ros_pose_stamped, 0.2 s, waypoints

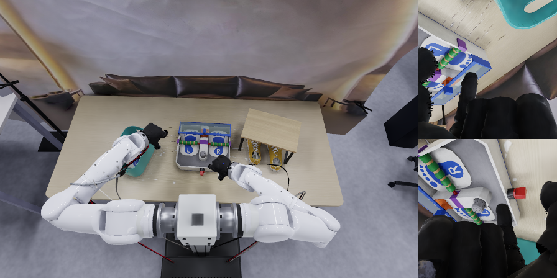R 305 -90 140, -7 15 -99, -91 -42 0, 39, tips -49 -120 198, -28 -166 199, -42 -128 96, -29 -131 86, -8 -124 84. L 448 206 206, -6 -24 -97, 96 -27 1, 40, tips -23 127 203, -14 173 189, -28 134 93, -16 135 89, 2 128 78. Camera -147 -24 1279, 49 -2 -87, -2 -100 1
right_pose: {position: {x: 0.3047, y: -0.0901, z: 0.1402}, orientation: {x: -0.838, y: 0.539, z: 0.072, w: 0.046}}
right_gripper: {position: 0.0389}
right_thumb: {thumb_x: -0.0491, thumb_y: -0.1197, thumb_z: 0.1981}
right_index: {index_x: -0.0276, index_y: -0.1657, index_z: 0.1992}
right_middle: {middle_x: -0.0421, middle_y: -0.1279, middle_z: 0.0962}
right_ring: {ring_x: -0.0287, ring_y: -0.1311, ring_z: 0.0861}
right_little: {little_x: -0.0080, little_y: -0.1239, little_z: 0.0836}
left_pose: {position: {x: 0.4477, y: 0.2062, z: 0.2055}, orientation: {x: 0.793, y: 0.597, z: -0.095, w: 0.078}}
left_gripper: {position: 0.0400}
left_thumb: {thumb_x: -0.0230, thumb_y: 0.1269, thumb_z: 0.2026}
left_index: {index_x: -0.0145, index_y: 0.1728, index_z: 0.1892}
left_middle: {middle_x: -0.0283, middle_y: 0.1339, middle_z: 0.0930}
left_ring: {ring_x: -0.0160, ring_y: 0.1354, ring_z: 0.0893}
left_little: {little_x: 0.0022, little_y: 0.1279, little_z: 0.0779}

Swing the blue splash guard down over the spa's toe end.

right_pose: {position: {x: 0.3056, y: -0.0903, z: 0.1408}, orientation: {x: -0.838, y: 0.539, z: 0.071, w: 0.046}}
right_gripper: {position: 0.0424}
right_thumb: {thumb_x: -0.0486, thumb_y: -0.1201, thumb_z: 0.1980}
right_index: {index_x: -0.0273, index_y: -0.1652, index_z: 0.1989}
right_little: {little_x: -0.0081, little_y: -0.1240, little_z: 0.0835}
left_pose: {position: {x: 0.4397, y: 0.2211, z: 0.2106}, orientation: {x: 0.795, y: 0.597, z: -0.083, w: 0.074}}
left_gripper: {position: 0.0417}
left_thumb: {thumb_x: -0.0225, thumb_y: 0.1271, thumb_z: 0.2025}
left_index: {index_x: -0.0135, index_y: 0.1712, index_z: 0.1884}
